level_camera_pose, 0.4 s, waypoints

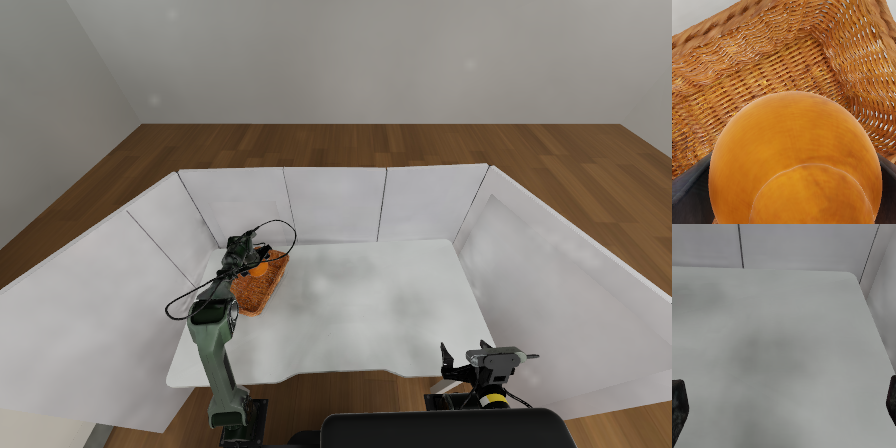R 322 718 204, -2 45 89, 100 -4 5, 100. L -330 854 546, -5 97 25, 74 -14 66, 74. Camera 1015, -1 75 67, 100 2 0
R580679301498545589600496505100 L418713386495597525574486566074

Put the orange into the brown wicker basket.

L412716385495597523567486573033
